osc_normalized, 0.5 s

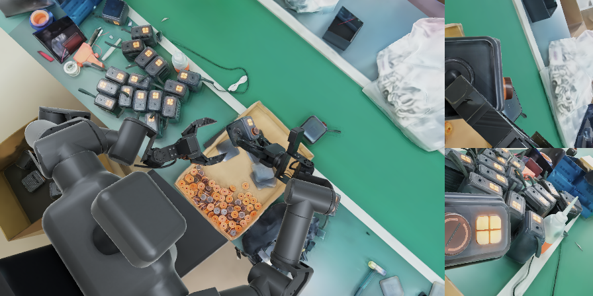R 402 64 174, -24 88 -41, 73 -12 -67, 53. L 340 92 209, 87 -21 -44, -29 -95 -14, 104. Camera 229 -59 1209, 8 12 -99, 81 -58 0

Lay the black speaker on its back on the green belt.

[0.028, -0.034, 0.015, 0.023, 0.051, -0.021, 0.25, 0.046, -0.023, -0.004, -0.009, -0.017, -0.032, -0.93]
